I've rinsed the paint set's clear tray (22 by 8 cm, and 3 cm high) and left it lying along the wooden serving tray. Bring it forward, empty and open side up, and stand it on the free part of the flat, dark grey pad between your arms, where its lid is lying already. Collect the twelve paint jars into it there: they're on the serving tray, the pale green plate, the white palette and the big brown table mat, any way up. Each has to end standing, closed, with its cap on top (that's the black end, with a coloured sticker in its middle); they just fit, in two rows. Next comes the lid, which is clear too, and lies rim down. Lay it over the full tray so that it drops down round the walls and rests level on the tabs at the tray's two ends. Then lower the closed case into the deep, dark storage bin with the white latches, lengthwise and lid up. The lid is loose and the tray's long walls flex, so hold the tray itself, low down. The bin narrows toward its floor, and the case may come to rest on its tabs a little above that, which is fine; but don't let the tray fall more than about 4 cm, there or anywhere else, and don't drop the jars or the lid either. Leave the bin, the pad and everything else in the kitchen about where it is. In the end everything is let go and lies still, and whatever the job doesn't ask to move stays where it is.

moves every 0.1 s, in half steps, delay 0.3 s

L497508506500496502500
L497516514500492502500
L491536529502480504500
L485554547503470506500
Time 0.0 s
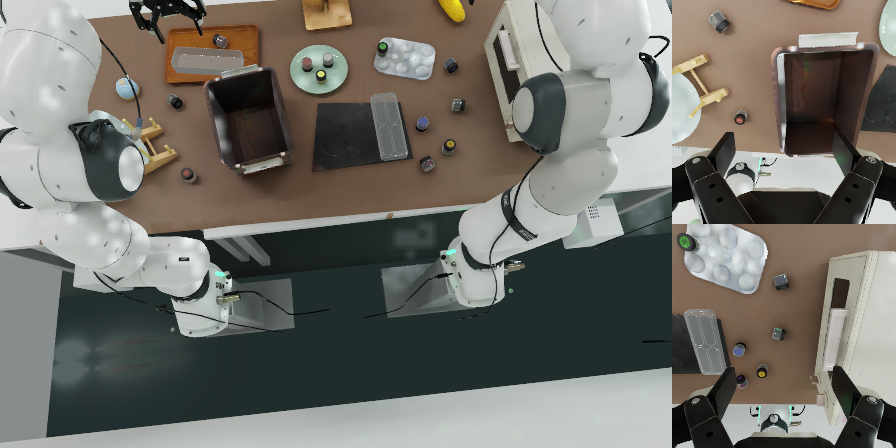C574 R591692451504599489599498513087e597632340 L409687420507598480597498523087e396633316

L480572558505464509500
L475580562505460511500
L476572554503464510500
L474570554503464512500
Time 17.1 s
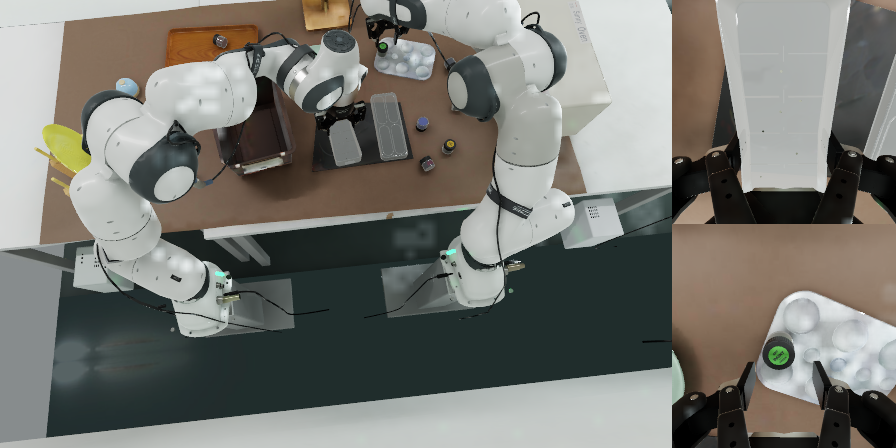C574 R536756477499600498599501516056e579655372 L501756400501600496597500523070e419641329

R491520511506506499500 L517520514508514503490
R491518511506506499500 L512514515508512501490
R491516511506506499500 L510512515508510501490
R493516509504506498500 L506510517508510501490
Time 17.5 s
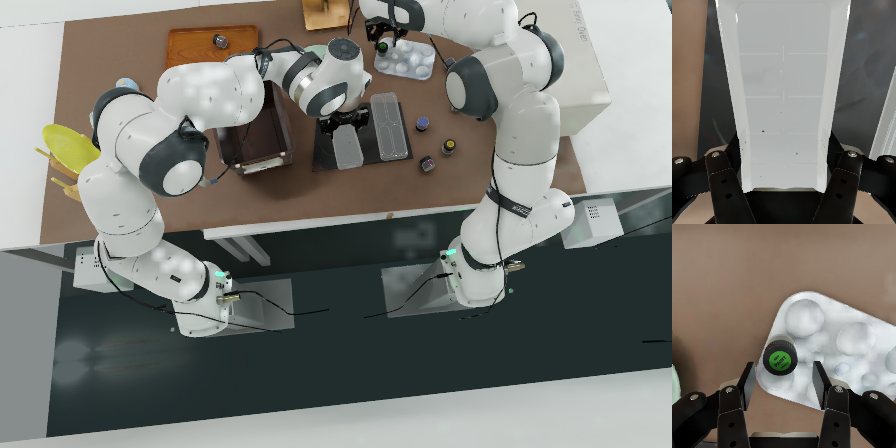C574 R536758477499600497599501516056e578656373 L503762400500600496598500519070e421644332

R493516507504506498500 L506512517508510503490
R493514507504506498500 L505506515508510503490
R493510509504506498500 L505504515508508503490
R493510509506506499500 L505508515508508503490
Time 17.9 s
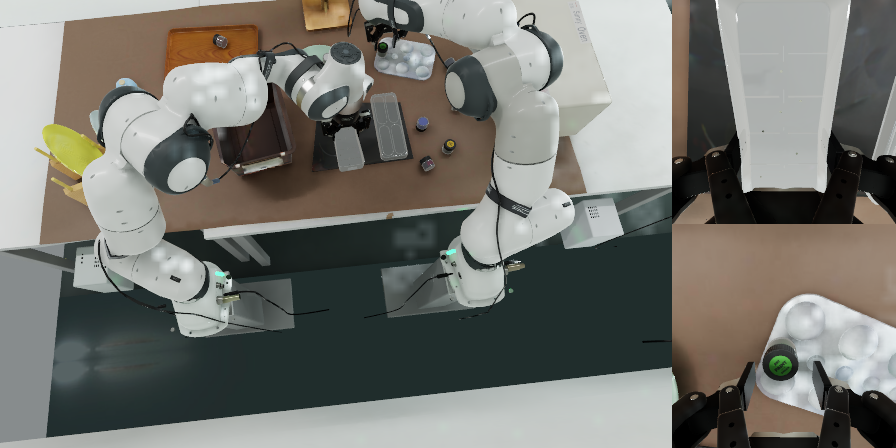C574 R536760477499600498599501516056e578657373 L504765400501600496599500517070e422645334

R493508509506506499500 L505508515508508503490
R493508507504506498500 L503506514508508503490
R498506502 L503506512508508503490
R502504502 L503506512508506501490
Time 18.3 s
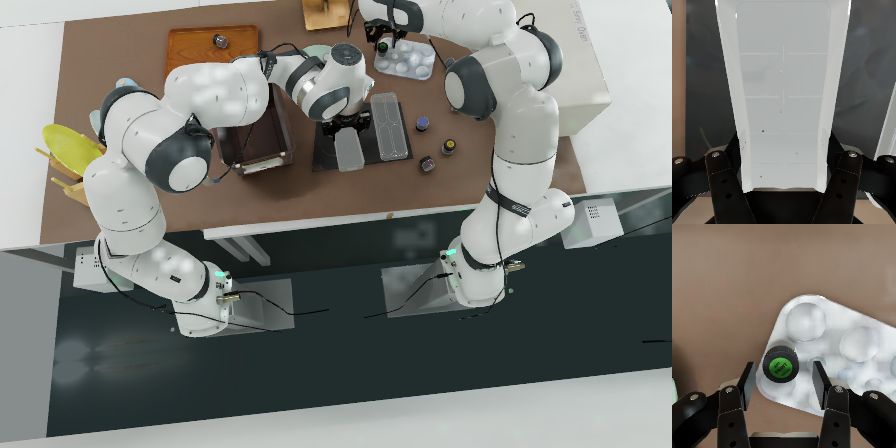C574 R535760478499600498599501515056e578657373 L504766400500600496599500516070e422646334

R506500503 L503506512508506501490
R508498503 L503504512508506503490
R506498501 L501502508506506503490
R504498500 L499502506
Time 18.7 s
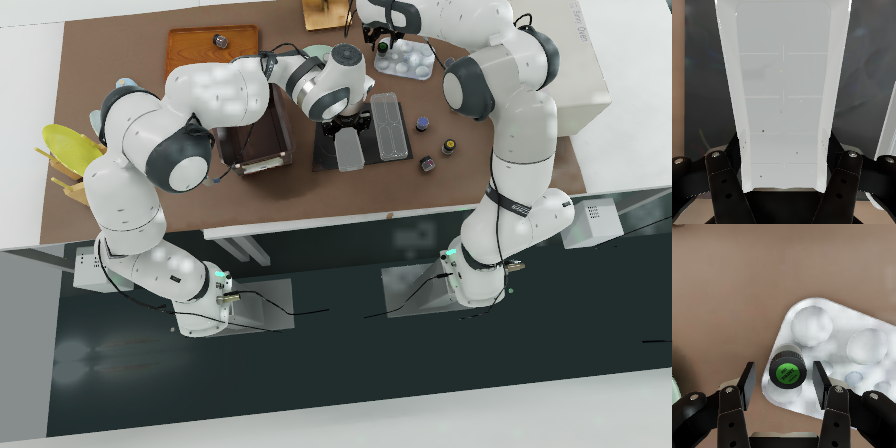C574 R534761478499600499599501513056e577657374 L505766401500600497599500516070e422646334

L499502508
L497502506
L497502506
L497502506
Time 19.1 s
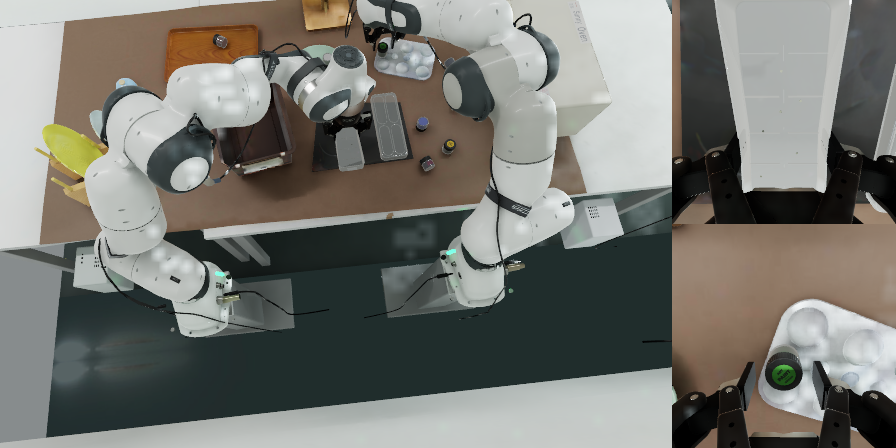C574 R535761478500600500599500513056e577658374 L505766401500600499599500514070e423646334

L495502506
L496502504
hold
hold
